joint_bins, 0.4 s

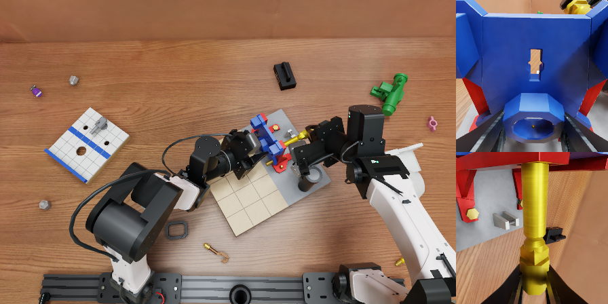R joints 4 75 47 -18 -18 -108, 355 -171 159, 63 35 -70, 61 34 72, 20. L joints -30 110 36 57 29 8, 340 -51 98, 46 -85 -27, -88 -48 0, 44. Camera 25 33 888, 36 0 -93, 0 -100 0

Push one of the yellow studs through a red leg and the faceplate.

132 126 126 129 128 130 0 128 128 128 128 127 128 0
